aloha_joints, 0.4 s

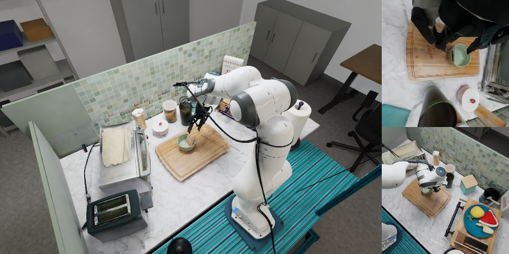R joints -8 7 -4 -130 25 129 -29, 503 -25 129, 0 33 -94, 0 94 33, 72. Camera -148 445 1100, 54 -37 -76, -57 -82 0
[-0.142, 0.130, -0.068, -2.264, 0.430, 2.244, -0.506, 0.80]

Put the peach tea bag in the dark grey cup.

[-0.143, 0.145, -0.062, -2.291, 0.469, 2.290, -0.517, 0.34]
